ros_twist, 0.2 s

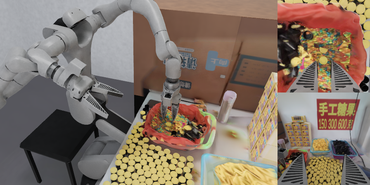R 350 -332 378, 92 1 -38, 0 -100 -1, 119. L 501 12 77, 0 -1 -100, -100 0 0, 42. Camera 670 -939 896, -28 78 -56, 94 34 0

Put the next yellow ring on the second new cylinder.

right_twist: {linear: {x: 0.000, y: 0.000, z: 0.000}, angular: {x: 0.00, y: 0.00, z: 0.00}}
right_gripper: {position: 0.119}
left_twist: {linear: {x: 0.007, y: -0.003, z: -0.006}, angular: {x: 0.00, y: 0.00, z: 0.00}}
left_gripper: {position: 0.044}
